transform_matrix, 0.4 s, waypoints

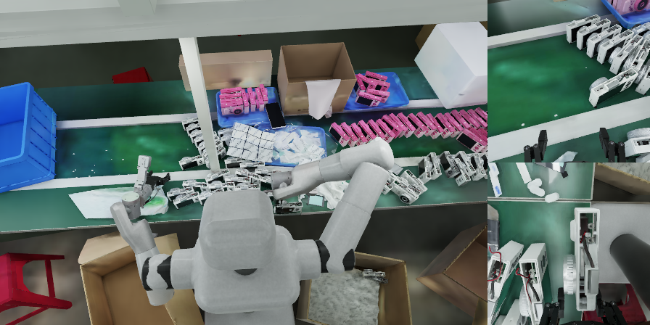R 289 -156 72, 1 -1 -100, -100 -1 -1, 37. L 463 346 119, 79 -18 -59, -23 -97 -2, 70. Camera -134 3 1216, 49 -3 -87, -9 -100 -2
right matrix: 0.010 -1.000 0.013 0.289 -1.000 -0.010 -0.014 -0.156 0.014 -0.013 -1.000 0.072; gripper: 0.037
left matrix: 0.568 -0.235 0.789 0.463 -0.157 -0.972 -0.176 0.346 0.808 -0.024 -0.589 0.119; gripper: 0.070

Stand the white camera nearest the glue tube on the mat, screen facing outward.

right matrix: 0.100 -0.995 0.003 0.290 -0.992 -0.100 -0.071 -0.164 0.071 0.004 -0.997 0.069; gripper: 0.000
